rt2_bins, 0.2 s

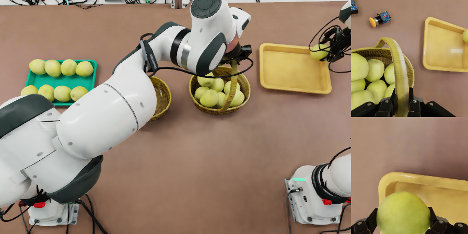R 597 -676 68, 16 19 -97, -99 2 -16, 79. L 406 -192 272, 19 -42 -89, -4 -91 42, 21. Camera -53 20 938, 35 1 -94, -1 -100 -1

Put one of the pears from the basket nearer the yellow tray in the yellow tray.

0 128 128 128 128 128 128 141 128 128 128 128 128 128 255
